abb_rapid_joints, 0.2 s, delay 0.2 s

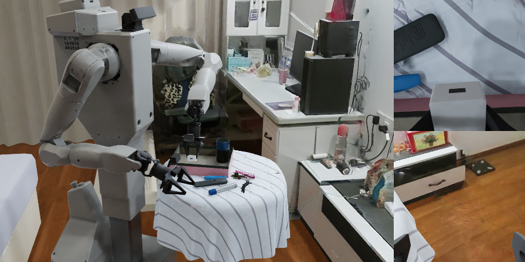R joints 32 -3 -3 126 -5 -25 0, 439 -254 118, 93 -2 -36, -2 -100 0, 89. L joints 72 53 -109 -127 57 54 2, 341 57 108, 4 -31 -95, -99 -13 0, 40. Camera 964 -1594 876, -32 88 -34, 94 34 0
T_ROB_R: MoveAbsJ [31.7,-3.1,-3.3,125.6,-4.6,-25.3,-0.4], vmax, fine, tool0;
T_ROB_R: g_MoveTo 88.7;
T_ROB_L: MoveAbsJ [72.2,52.7,-108.9,-127.4,57.2,53.8,2.0], vmax, fine, tool0;
T_ROB_L: g_MoveTo 40.0;

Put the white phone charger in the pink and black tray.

T_ROB_L: MoveAbsJ [68.9,60.7,-111.5,-130.0,11.2,42.4,40.0], vmax, fine, tool0;
T_ROB_L: g_MoveTo 0.0;
